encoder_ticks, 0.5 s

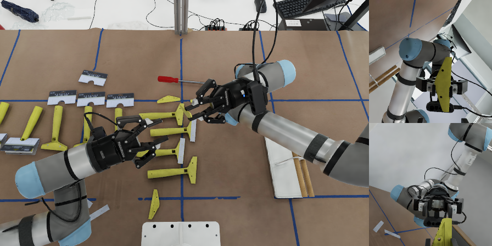R joints 42 -34 41 63 138 -1, 415 -26 275, -41 91 -2, 66 31 68, 28. L joints -18 -109 -98 -191 -79 -152, 360 54 292, 42 -91 -7, 70 28 66, 47. Camera 188 6 779, 36 -2 -93, -2 -100 2
2529,1656,2516,2770,3618,2035,28,1838,806,937,-128,1144,317,47

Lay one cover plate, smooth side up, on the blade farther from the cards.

2523,1659,2513,2775,3609,2018,0,1838,773,974,-176,1153,368,48
